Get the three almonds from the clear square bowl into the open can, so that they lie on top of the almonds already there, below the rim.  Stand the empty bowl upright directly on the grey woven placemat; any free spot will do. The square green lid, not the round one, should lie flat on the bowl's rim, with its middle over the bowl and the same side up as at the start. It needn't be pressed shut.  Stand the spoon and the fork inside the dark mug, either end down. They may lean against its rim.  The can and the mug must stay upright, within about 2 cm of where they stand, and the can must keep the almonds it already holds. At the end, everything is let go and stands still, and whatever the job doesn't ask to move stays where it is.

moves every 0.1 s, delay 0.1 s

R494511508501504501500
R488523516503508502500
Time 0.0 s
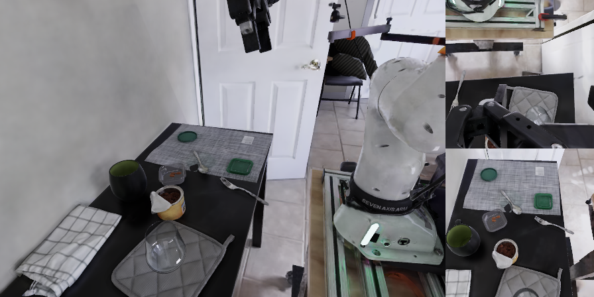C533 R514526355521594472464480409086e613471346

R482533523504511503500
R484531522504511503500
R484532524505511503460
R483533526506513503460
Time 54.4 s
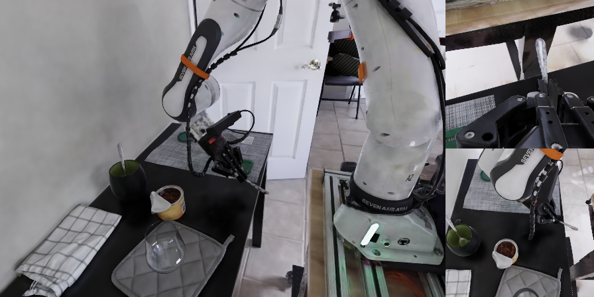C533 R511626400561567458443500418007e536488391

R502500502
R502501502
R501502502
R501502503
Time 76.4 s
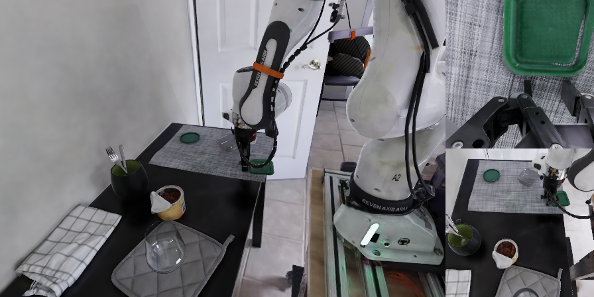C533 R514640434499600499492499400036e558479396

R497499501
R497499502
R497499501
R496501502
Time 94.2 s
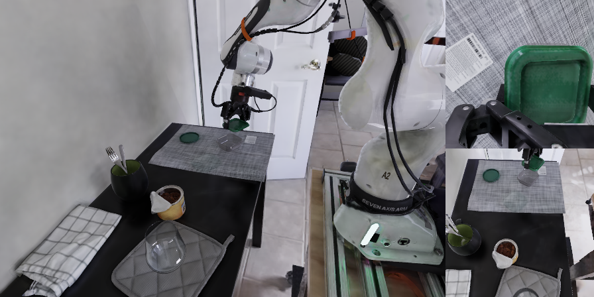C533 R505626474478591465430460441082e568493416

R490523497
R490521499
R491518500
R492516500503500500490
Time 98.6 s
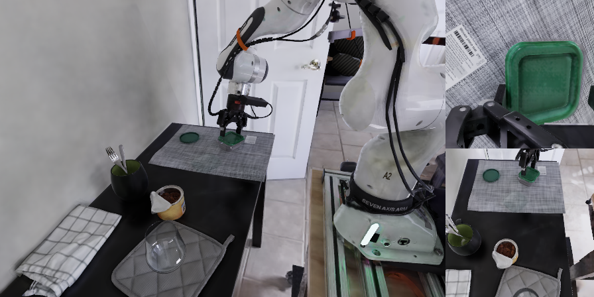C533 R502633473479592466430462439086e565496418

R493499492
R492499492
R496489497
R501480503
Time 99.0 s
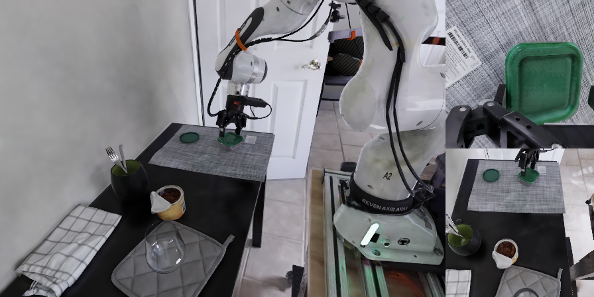C533 R500633472479592466431462439086e565495417

R505465507
R508454509
R509442510
R508435510498502501500
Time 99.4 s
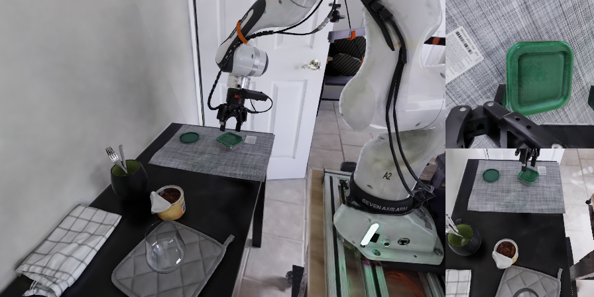C533 R502625474480592466431463438086e566492415

R503451507498503502500
R499469503498503502500
R495488499497503503500
R494498497497503503500
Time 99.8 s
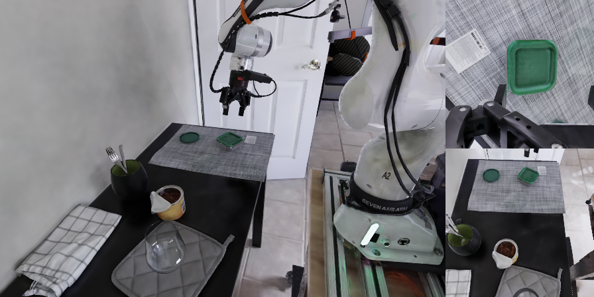C533 R505611477481593468431464437086e568486409

R493502497496503503500
R493501498497503503500
R494501499497503502500
R496501500498502502500
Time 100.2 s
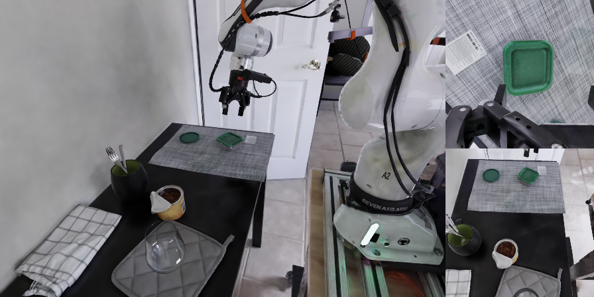C533 R505611476480592467430462439086e568486409

R497501501
R498500502
R498500503
R498499503
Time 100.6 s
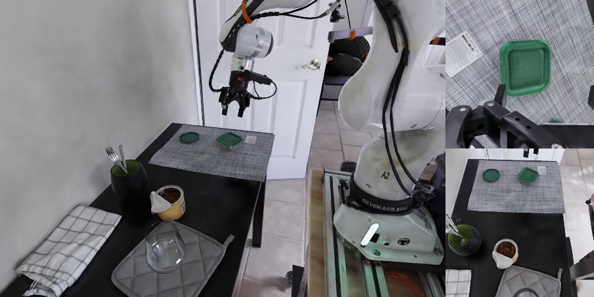C533 R504611475478591465430460441086e569486410

R499499502
hold
hold
hold
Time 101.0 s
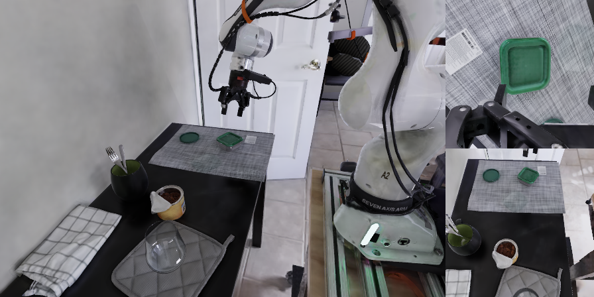C533 R504611476478591465430460441086e569486410

hold
R511505490503496499500
R522510481506492498500
R532515472509488497500
R532512475510489497500
R537510473512488496500
R540509471514486496500
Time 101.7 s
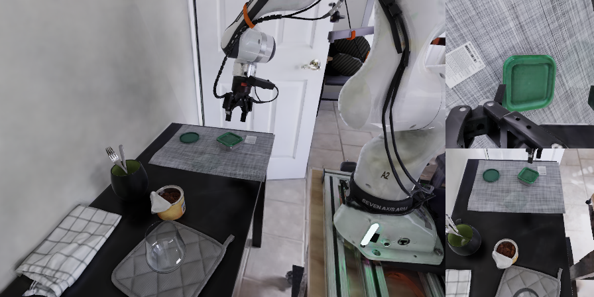C533 R508615470481592466435462434086e569484408

R545510468515485495500
R539507472513487496500
R540507471513487496500
R541507471513486496500
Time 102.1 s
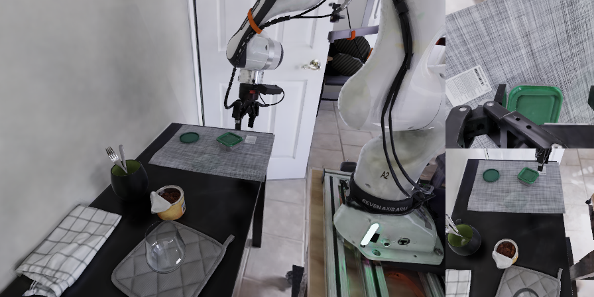C533 R517620462487596474442471424086e570479401

R544510468514485496500
R537507474512487497500
R538506472513487497500
R540506472514486497500
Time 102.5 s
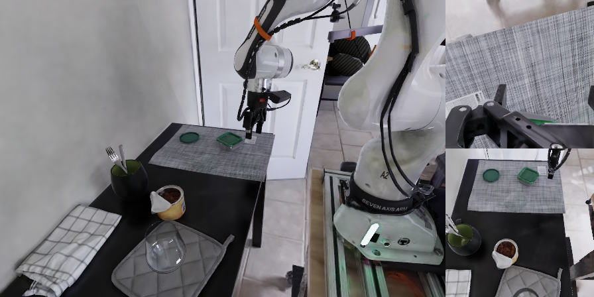C533 R526624454492598480450479416086e571475395

R544508469515484496500
R537505474512487496500
R537507474512487496500
R537509475513486497500
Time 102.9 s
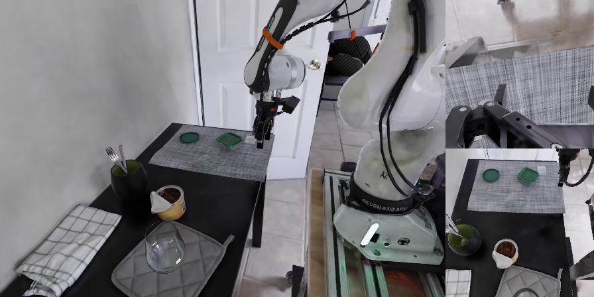C533 R534628447496599488459488410086e572473391

R535509477512486497500
R528516480510489498500
R518521486508492499500
R508527492506495500500
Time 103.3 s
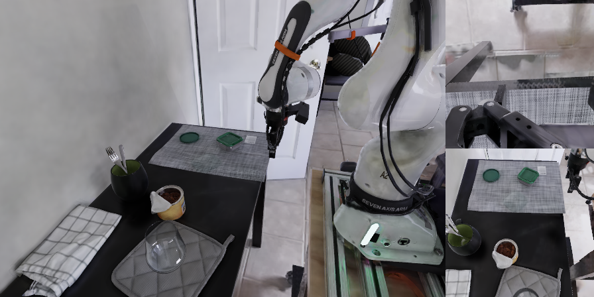C533 R543633441500600496468496405086e572473391

R501534495504497501500
R496535497503498501500
R493534499
R489524503
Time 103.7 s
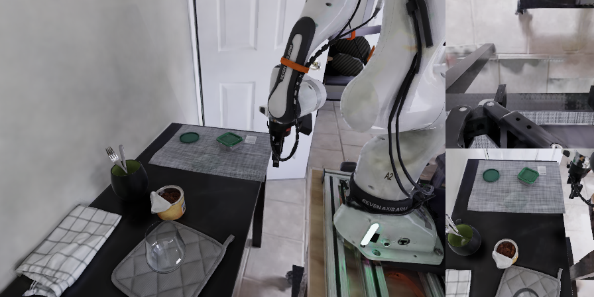C533 R545641440501600498469498405086e570477397

R486514506
R485506507502498501500
R486500507503499502500
R488498506503499501500
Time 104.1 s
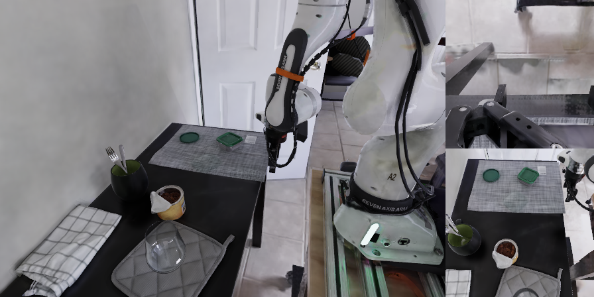C533 R542647440501600498470498405086e566481402

R489498504
R489498502
R490498502
R493499502
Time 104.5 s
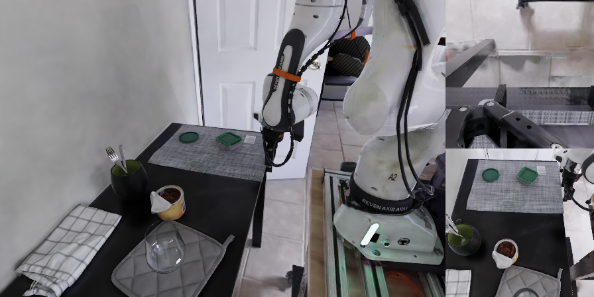C533 R539646442500600499470499405086e565481403

R495499501
R501494499
R506489497
R507474496
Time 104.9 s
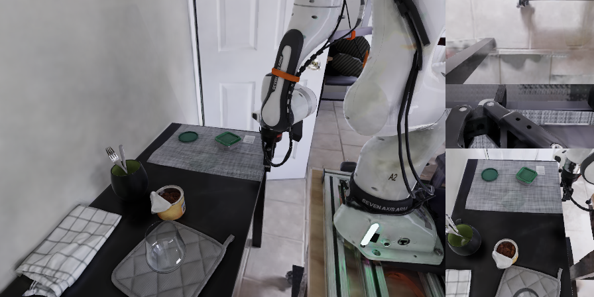C533 R538647442500600499470499405086e565481402

R509459496
R508440495
R508426494
R509418493502497500500
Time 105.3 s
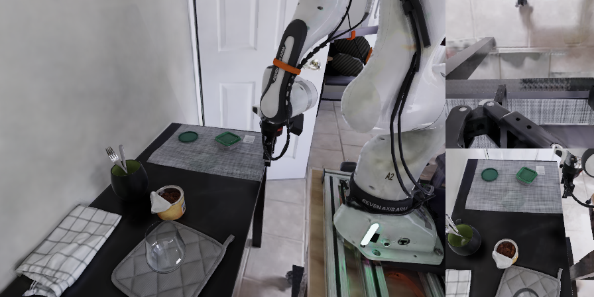C533 R538637443499600498468497405086e569475394

R511416491502497499500
R512438490503496498500
R513461490503496498500
R513482490503497498500
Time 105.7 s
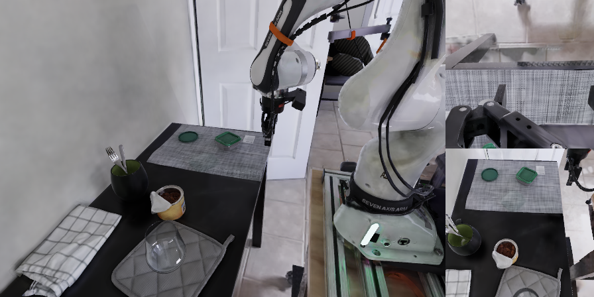C533 R537617444499600499469498405086e572467376

R512494491
R510499493
R508498495
R506497497
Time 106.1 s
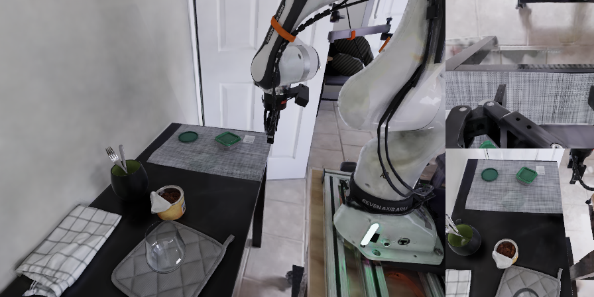C533 R539617441500600498470498405086e572466371

R503496499
R501496500
R500497501
hold
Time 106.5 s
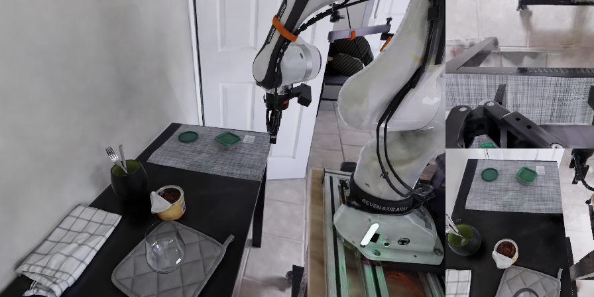C533 R540616441500600499471499404086e572466369

R499501502
R499502501
R499502501
R499502501
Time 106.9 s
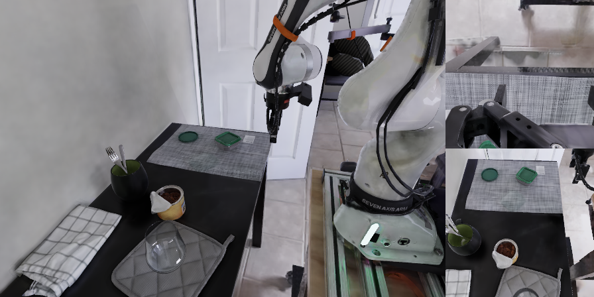C533 R541615441500600500471500404086e572465368

R498502501
R499502501
R499502501
R499502501
R499502501
R499501501
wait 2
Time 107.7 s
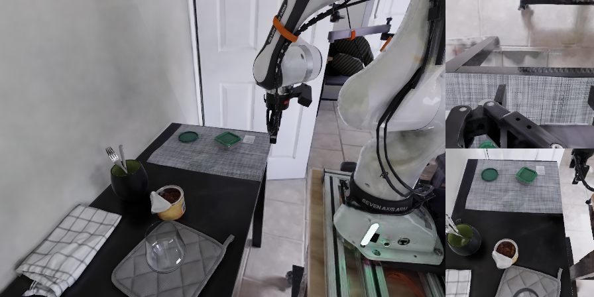C533 R541616441500600500471500404086e572465368

R499499502
hold
hold
hold
hold
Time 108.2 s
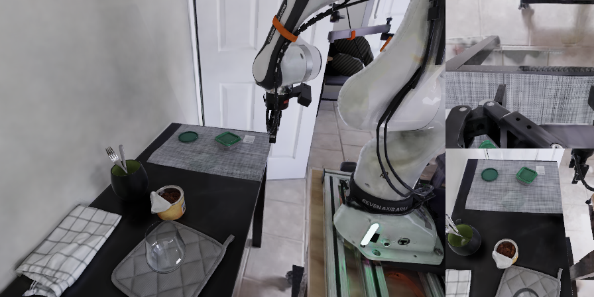C533 R540616441500600500471500404086e572466369

hold
hold
hold
hold
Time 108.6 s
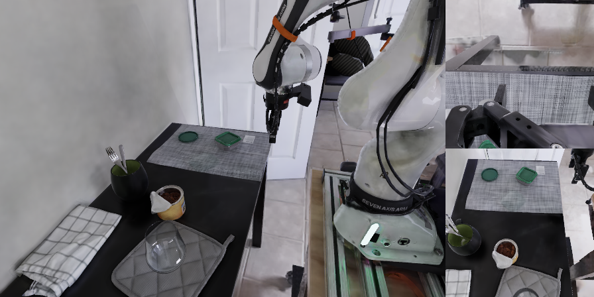C533 R540616441500600500471500404086e572466369

done
